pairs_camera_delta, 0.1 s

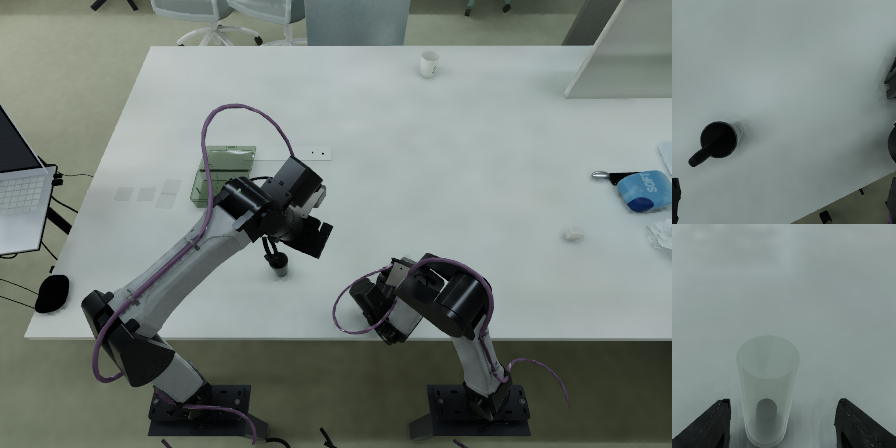R 186 119 1004, 46 -59 66, 89 36 -29, 47. L -70 17 775, 19 16 97, 89 38 -24, 90. Camera 940, 0 -53 -85

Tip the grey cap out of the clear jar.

R: position x=+1 y=-19 z=+3 rotation rx=+2.1 ry=-2.1 rz=-0.4 grip=-1 | L: position x=+0 y=+0 z=+0 rotation rx=-0.1 ry=-0.1 rz=+0.0
